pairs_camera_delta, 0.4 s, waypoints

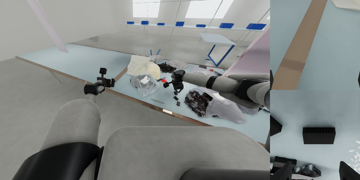R 384 -1 677, 40 68 62, 12 -71 70, 50. L -222 -82 656, 15 -32 94, 99 12 -12, 89. Base. Camera 534, 0 -70 -71

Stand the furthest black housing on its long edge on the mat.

R: position x=-8 y=+8 z=+11 rotation rx=-0.8 ry=+1.8 rz=-2.6 grip=+1 | L: position x=-1 y=+0 z=+0 rotation rx=-0.4 ry=-0.8 rz=-0.3 | base forward=+0 left=+0 turn_left=+0.0
